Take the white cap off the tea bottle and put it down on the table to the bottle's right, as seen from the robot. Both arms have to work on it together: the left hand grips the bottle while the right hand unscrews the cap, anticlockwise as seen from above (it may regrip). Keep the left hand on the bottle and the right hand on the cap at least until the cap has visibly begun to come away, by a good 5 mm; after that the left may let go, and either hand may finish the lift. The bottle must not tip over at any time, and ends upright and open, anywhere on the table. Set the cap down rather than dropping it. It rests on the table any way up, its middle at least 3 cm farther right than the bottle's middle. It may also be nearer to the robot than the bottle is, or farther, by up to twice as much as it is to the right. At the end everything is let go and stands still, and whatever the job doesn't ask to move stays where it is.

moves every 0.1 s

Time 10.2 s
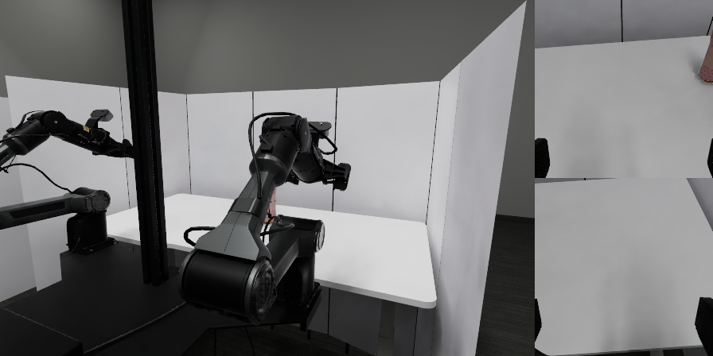C511 R531537424536551578589504455099 L393528489546543578586500449100

L507493509500501500500
L513486517501503499500
L527476533502505498500
L539468545504507497500
L548469552505507496500
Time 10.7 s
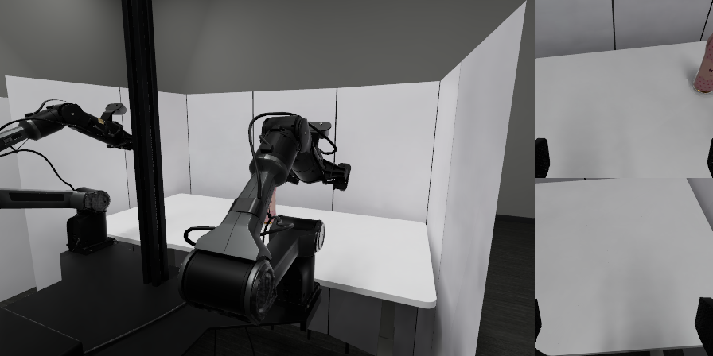C511 R531537424536551578589504455099 L401522500550543575583501444100

L553472553505508495500
L558480550505508495500
L561485548504508495500
L564493545504508495500
L565499544504507495500
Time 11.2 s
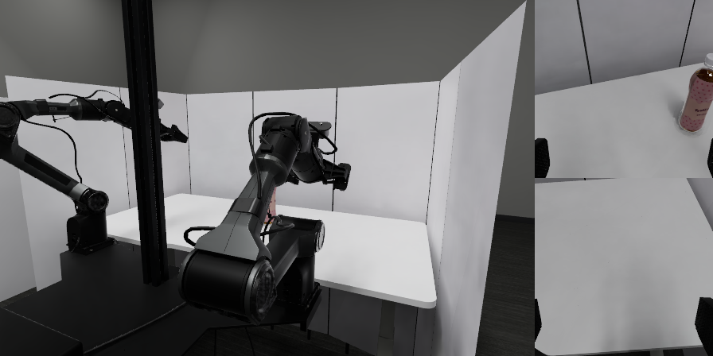C511 R531537424536551578589504455099 L425518520560539570576500435100

L566507539504507495500
L567512535504507495500
L567519530504508495500
L567522526504508495500
L566528520504508495500
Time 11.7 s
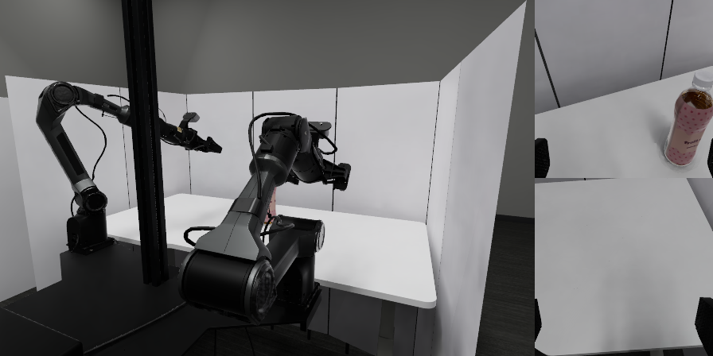C511 R531537424536551578589504455099 L452529534568536564568500427100

L565532515504507495500
L562538509504507495500
L559542505504507495500
L555546500504507494500
L552548496503507494500
